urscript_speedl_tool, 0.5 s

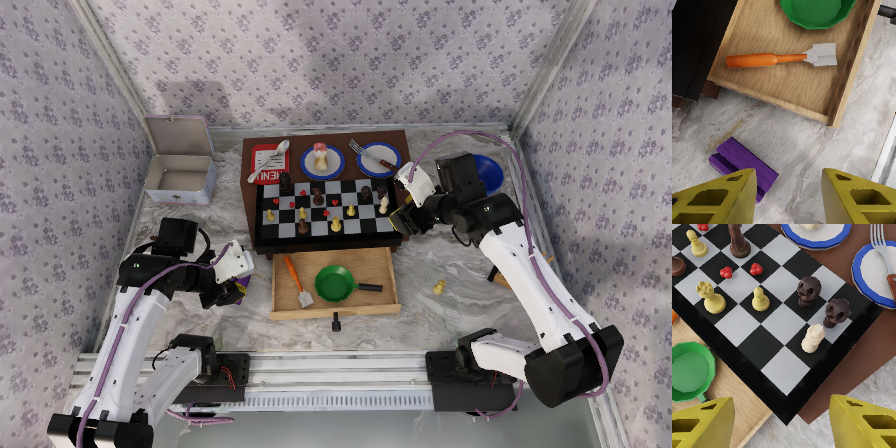R 136 721 454, -50 72 47, 69 0 73, 46. L -220 800 319, 48 84 24, 40 3 -91, 30. Camera 974, -1 86 50, 100 1 0

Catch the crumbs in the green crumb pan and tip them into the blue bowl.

speedl(in_tool([0.000, 0.000, 0.000, 0.00, 0.00, 0.00]), a=5) # right
rq_move(128) # right
speedl(in_tool([-0.002, 0.000, 0.001, 0.00, 0.00, 0.00]), a=5) # left
rq_move(174) # left
